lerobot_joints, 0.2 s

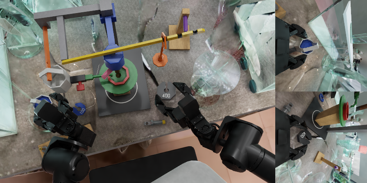R joints 13 -43 29 -129 -34 31 -26, 396 -132 37, 78 26 -57, 37 -93 9, 69. L joints 8 14 -14 -114 43 22 70, 443 302 38, 61 54 -57, 66 -75 -1, 69. Camera 200 16 977, 22 -5 -97, -23 -97 0
{"right_j1.pos": 13.5, "right_j2.pos": -43.0, "right_j3.pos": 28.7, "right_j4.pos": -128.6, "right_j5.pos": -34.2, "right_j6.pos": 31.0, "right_j7.pos": -25.6, "right_grip.pos": 75, "left_j1.pos": 8.3, "left_j2.pos": 13.9, "left_j3.pos": -14.4, "left_j4.pos": -113.8, "left_j5.pos": 43.2, "left_j6.pos": 22.1, "left_j7.pos": 69.8, "left_grip.pos": 75}

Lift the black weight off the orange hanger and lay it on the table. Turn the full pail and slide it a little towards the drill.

{"right_j1.pos": 8.4, "right_j2.pos": -36.7, "right_j3.pos": 27.5, "right_j4.pos": -116.2, "right_j5.pos": -31.2, "right_j6.pos": 21.7, "right_j7.pos": -17.9, "right_grip.pos": 31, "left_j1.pos": 7.8, "left_j2.pos": 15.7, "left_j3.pos": -15.8, "left_j4.pos": -113.5, "left_j5.pos": 45.2, "left_j6.pos": 20.3, "left_j7.pos": 71.3, "left_grip.pos": 30}
